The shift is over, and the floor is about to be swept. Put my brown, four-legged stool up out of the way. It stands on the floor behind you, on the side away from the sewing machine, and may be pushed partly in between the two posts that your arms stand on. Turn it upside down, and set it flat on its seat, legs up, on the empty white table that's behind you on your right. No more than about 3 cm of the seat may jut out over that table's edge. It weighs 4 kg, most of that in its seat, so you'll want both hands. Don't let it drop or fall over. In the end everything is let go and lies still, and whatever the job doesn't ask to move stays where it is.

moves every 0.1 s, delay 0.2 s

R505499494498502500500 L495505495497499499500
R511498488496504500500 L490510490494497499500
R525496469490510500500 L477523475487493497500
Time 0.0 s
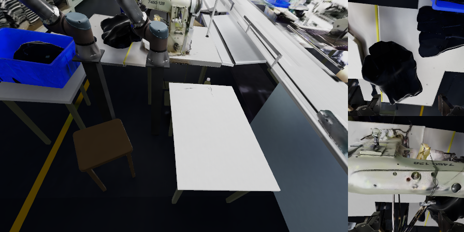C550 R501553592495588547400497493088 L359550588500587550400502496088

R538494452485514500500 L466533462480489495500
R550496431479520502500 L454545446472483492500
R558498416474525504500 L446553434467478489500
R559504406470528508500 L443557424464474486500
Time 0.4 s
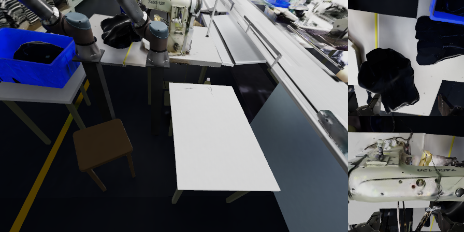C550 R506553586497591541400497500088 L354555583499591541401504490088

R558510401469529512500 L443557419463471484500
R554519400468530518500 L447556415464469483500
R549526400469530523500 L450554414464468482500
R543534401471529528500 L454551413466467480500
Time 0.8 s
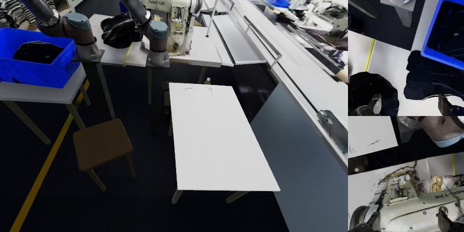C550 R521554565499598519403494524088 L340568566503599513405507469088

R539539403473529532500 L458548414468467480500
R533544405477528536500 L462545414470467479500
R529547407480528539500 L465543414472467478500
R524550407485528541500 L468542413474467477500
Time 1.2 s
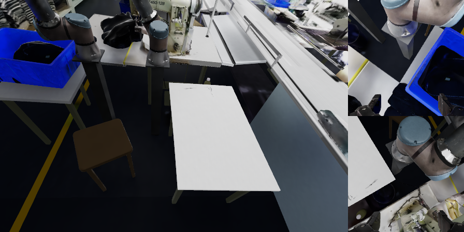C550 R532561541480598497415484549088 L328581546518598487419507442088

R520552407488528542500 L470541411475466476500
R516555404493528543500 L473541408477465475500
R513557402497529543500 L475541405479465475500
R507562399501530541500 L478542402482464474500
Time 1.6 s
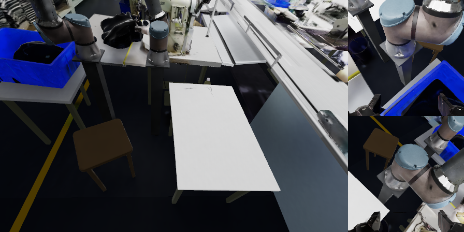C550 R539573519447585492437468571088 L319591525540588474439504421088

R503565396505531540500 L479543399484464474500
R497569395508532536500 L483545397488465474500
R492572394510532532500 L485546396490465475500
R486575395511532526500 L489548397494467477500
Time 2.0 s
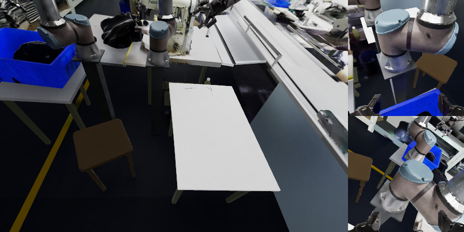C550 R542588495421561508471452583088 L313602502565572476466500406088

R481577396512532522500 L491549398496468478500
R476580398511532517500 L495552400499470481500
R472582399509531513500 L497554402500471483500
R469583401507530509500 L500557405502474485500
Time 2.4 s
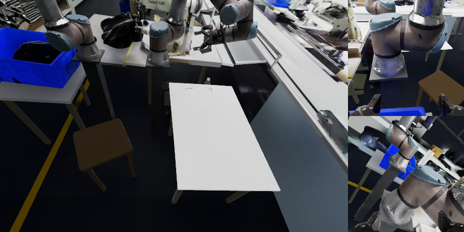C550 R540605469415540535506442581088 L309613478582556493493497400088

R466585403504530506500 L502560408503475487500
R462586405502529504500 L504564412504478488500
R459588407500528502500 L506568416505480490500
R456589409498527501500 L509572421505482491500
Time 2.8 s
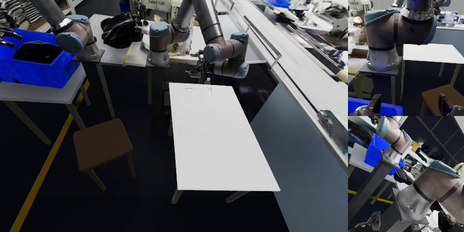C550 R533625445424530558531439572088 L308626455589544513515497401088

R454590411496526500500 L511576425506484491500
R452590412493525499500 L513580430506487492500
R451591414492524499500 L515583434506488492500
R449592415490522499500 L517587439506490493500
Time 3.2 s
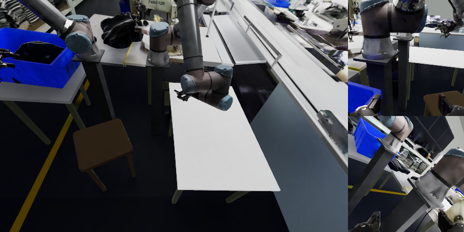C550 R523646423439530573548440564088 L310643436589536528531499405088

R448593417489521499500 L518590442506491494500
R448595419487520500500 L520593445506493495500
R448596420486519500500 L521595447506494496500
R448598423485518501500 L523597450505494497500
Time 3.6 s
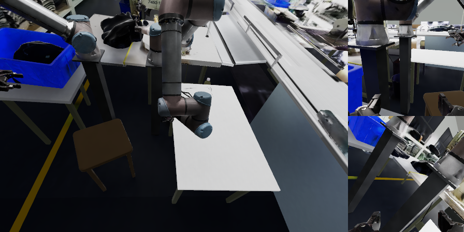C550 R511668403454536581559444558088 L313663421588529538539502408088

R448600424485517502500 L525598451504495498500
R448602427484516503500 L527600453503495499500
R448604430483515504500 L529602454503495499500
R449607434482514505500 L532604456502495500500
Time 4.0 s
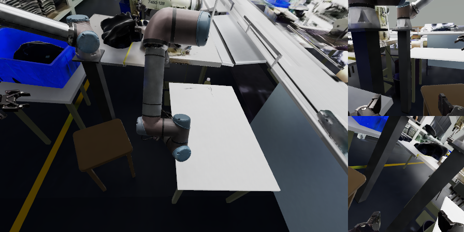C550 R499691384466546582568451555088 L318686408587525543544504410088

R449609437482513506500 L534605458501495500500
R450612443482514508500 L538607460500495501500
R449615449482514510500 L541608462499494502500
R448618458482516512500 L546608464498493502500
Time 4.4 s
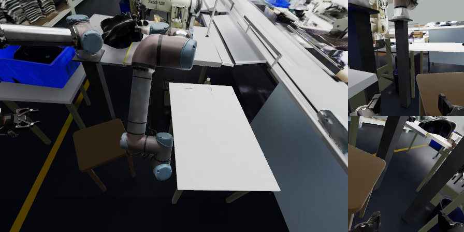C550 R486716367474556578576462553088 L325710397585523547548506412088

R446619466482517514500 L550608466497492502500
R445615477483520515500 L554603471496491501500
R445610486484521516500 L556597475495490501500
R449595495487521515500 L553583481494490500500
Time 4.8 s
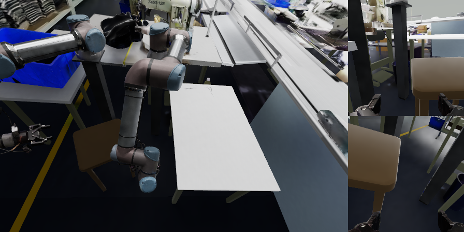C550 R474744356477565572585477547088 L335736388582525552552505415088

R453581502489521513500 L549570486494491500500
R463561505492517510500 L539552491495492500500
R472545506494514508500 L530538494496494500500
R482528505496509505500 L519524496498496500500
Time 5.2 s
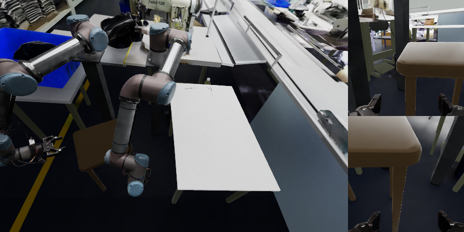C550 R462767354481571568594493533088 L348757383577528557559502419088

R490517503498506503500 L512515498
R495509502499503502500 L506508499
R498505501 L503504499
R499503501 L502502500
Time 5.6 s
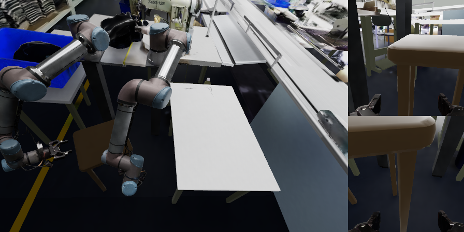C550 R456775355483573567597499525088 L353764382575529559562500422088

R499502501
hold
hold
hold
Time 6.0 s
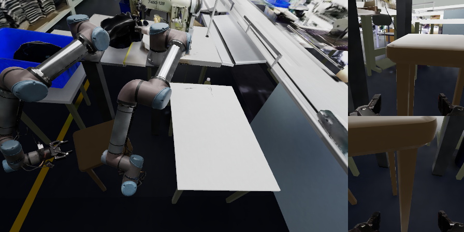C550 R456776355484573567597500524088 L354764382575529560562500422088

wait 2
R499497504503500500500 L501500502502500498500
R498495507506500501500 L502500504503500496500
R494491516511501502500 L506501509507500491500
R491488523516502504500 L509501514510499488500
R488488533519502505500 L515501521512499485500
R486488540522502505500 L521501527513499484500
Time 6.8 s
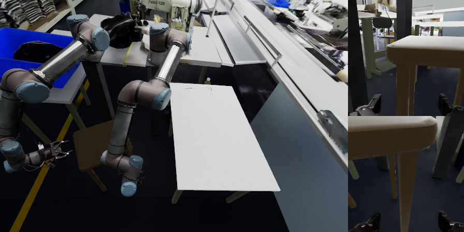C550 R455775357483569570597500524088 L355765383575525561563500422088

R485495546520502505500 L528501532512499485500
R485502550517502504500 L533501535510499488500
R487507545512501503500 L533500532507500491500
R489511540507501502500 L531500528505500494500
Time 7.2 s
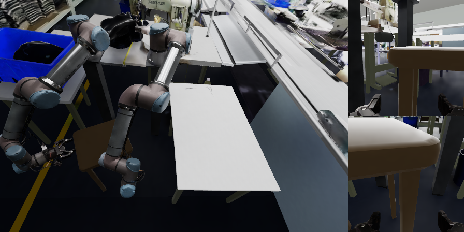C550 R452773366482556581598500522088 L359765389577509563563500422088

R492510530504500501460 L524500522503500497460
R495510523502500500460 L517499514501500499460
R496505512501500500460 L510499509500500500460
R497502506 L506499505
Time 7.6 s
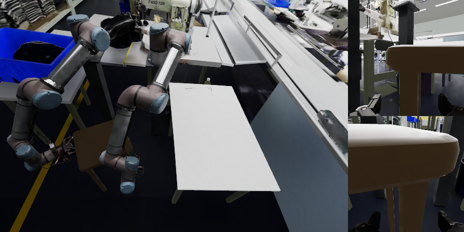C550 R449776377482549585598500521088 L367765396577501563563500423088

R499500502500500500460 L503499502500500500460
R499499500500500500460 L501499500500500500460
R500499499499500500460 L500499499500500500460
R499499498499500500460 L499499499500500500460
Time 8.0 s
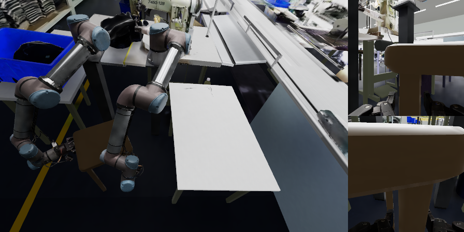C550 R449777379482548586598500521050 L369765398577501563563500423048

R499499498499500500460 L499499499500500500464
R499499498500500500466 L499499499500500500470
R499499498500500500468 L499499499500500500470
R499499499500500500468 L499499499500500500470
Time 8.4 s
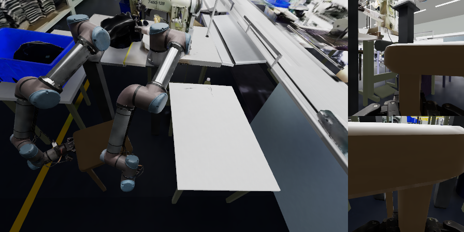C550 R449777379482548586598500521033 L369765398577501563563500423031

R500499500500500500468
hold
hold
hold
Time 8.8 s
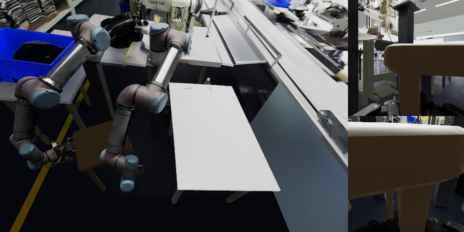C550 R449777379482549585598500521033 L369765397577501563563500423031

hold
R500497500 L500497501
R500494500 L500494501
R501488502 L501488503
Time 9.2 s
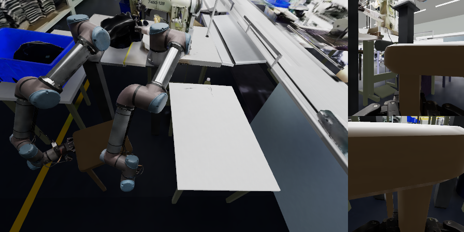C550 R449776379482549585598500521033 L369765397577501563563500423031

R502482504 L502483504
R508480514 L507480513500499500490
R512479523500499500490 L512479520
R519483537500498500490 L518484532499498500490
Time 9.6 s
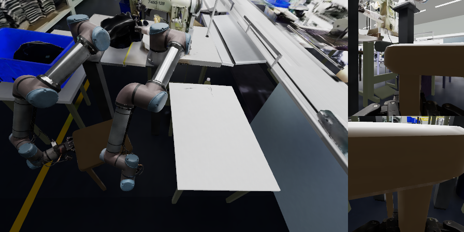C550 R449774380482549586598500521033 L369763398577501563563500423031

R525488547500497500490 L523488541499497500490
R531492559500496500490 L529493550499496500490
R535495567500496500490 L533496557499496500490
R538497574500495500490 L536498563500495500490
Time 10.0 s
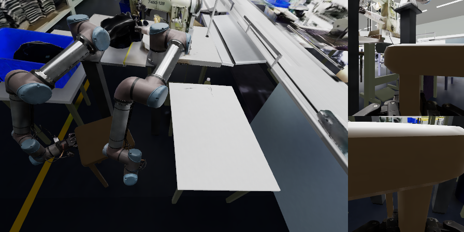C550 R453770387481549585598500522033 L373759405577501564564500423031

R541498579500495500490 L538499567500495500490
R542498582500495500490 L540499570500495500490
R543499584500495500490 L540499572500495501490
R543499585500495500490 L541500573500495501490
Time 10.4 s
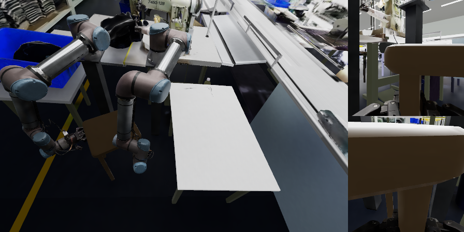C550 R462769404478548585597500526033 L381758419574501567567500426031

R543500585500495500490 L541500573500495501490
R540503579500496500490 L538504568500495500490
R537506573500496500490 L535507562500496500490
R530514557 L528514549500497500490
